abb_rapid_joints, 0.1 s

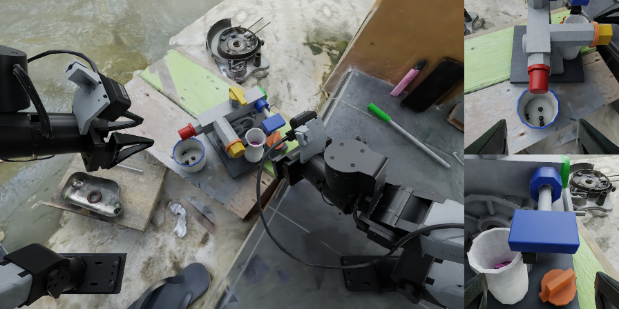R joints 50 70 26 17 17 5, 268 -111 268, 78 45 -44, 53 -85 6, 77. L joints -23 60 53 -38 27 25, 241 161 357, 39 -67 -63, -86 -50 0, 50. Camera 54 0 692, 39 0 -92, 0 -100 0
T_ROB_R: MoveAbsJ [49.6,69.9,25.7,16.9,17.3,4.7], vmax, fine, tool0;
T_ROB_R: g_MoveTo 77.5;
T_ROB_L: MoveAbsJ [-23.4,60.3,53.2,-38.3,27.4,24.8], vmax, fine, tool0;
T_ROB_L: g_MoveTo 49.7;

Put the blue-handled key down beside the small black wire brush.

T_ROB_R: MoveAbsJ [49.2,69.3,25.4,25.5,18.8,4.9], vmax, fine, tool0;
T_ROB_R: g_MoveTo 78.2;
T_ROB_L: g_MoveTo 50.2;
